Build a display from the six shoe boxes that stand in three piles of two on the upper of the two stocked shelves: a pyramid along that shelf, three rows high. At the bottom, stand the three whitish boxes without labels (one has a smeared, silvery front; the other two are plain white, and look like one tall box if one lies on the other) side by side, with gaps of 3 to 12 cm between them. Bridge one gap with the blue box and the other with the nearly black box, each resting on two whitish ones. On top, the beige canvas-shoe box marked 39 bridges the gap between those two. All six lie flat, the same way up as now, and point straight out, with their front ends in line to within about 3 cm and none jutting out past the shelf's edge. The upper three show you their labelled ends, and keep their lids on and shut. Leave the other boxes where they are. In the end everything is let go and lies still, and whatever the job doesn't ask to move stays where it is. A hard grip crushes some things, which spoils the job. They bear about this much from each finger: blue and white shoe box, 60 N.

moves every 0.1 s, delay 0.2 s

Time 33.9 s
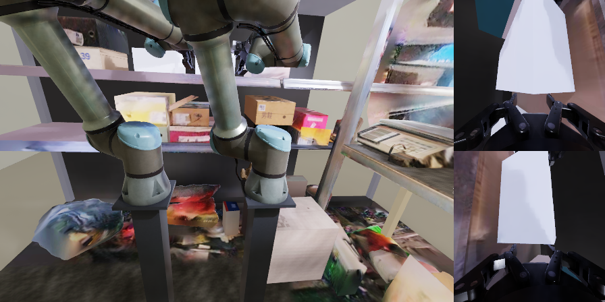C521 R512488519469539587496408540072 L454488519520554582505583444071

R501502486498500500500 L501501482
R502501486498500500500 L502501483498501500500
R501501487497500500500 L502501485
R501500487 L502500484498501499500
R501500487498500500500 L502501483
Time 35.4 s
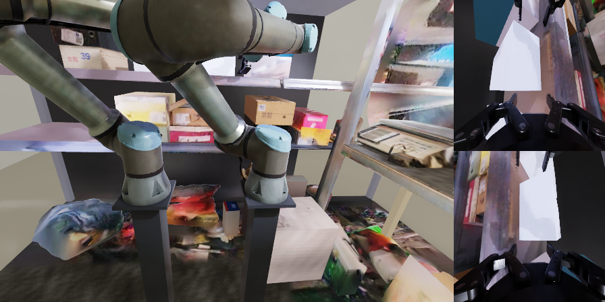C521 R513488501470547583496412548072 L456488496522559578506579439071

R501500488 L503500485498500500500
R499499488 L504499485
R502498489499499498500 L505496485498501499500
R504498490499498496500 L505492486498501498500
R507498491499497495500 L505490487497501498500
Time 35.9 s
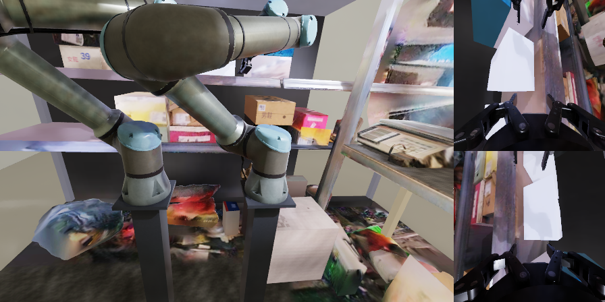C521 R514488496471549582495413550072 L458488489522561576506577437071

R508497494500496494494 L506488490498500499494
R510496497501495494494 L506486493498500499494
R510495499501494494495 L506485495498500499494
R511496500501494494500 L506485495497500498500
R510495499500495494500 L506487495
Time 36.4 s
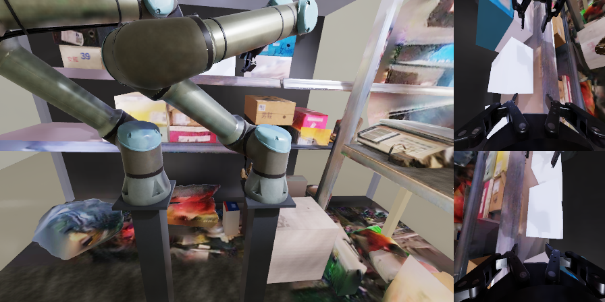C521 R517487493470552580485414550066 L460483485524563574507575434066

R511496500501495495492 L506486496498500499492
R512495500501494496492 L506486496498500499492
R514495501501493496492 L506484496498500499492
R514494501501493495500 L506486495498500499500
R514495501501494495500 L506485495
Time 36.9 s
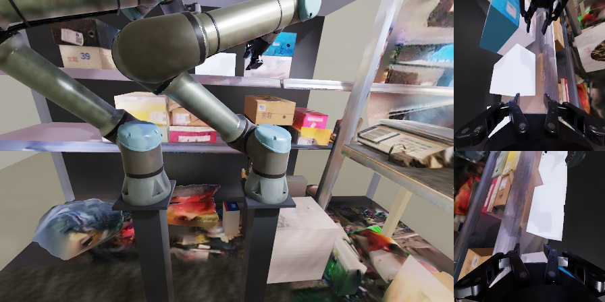C521 R522485493467553578474415547059 L462477483525565572508572432058

R514495501501494496489 L506486496498500499489
R515495502501494497489 L507487496499500498489
R516494502501493498489 L506488497499500498489
R516494502502493498500 L506488496
R516494501501494498500 L506487497499501499500
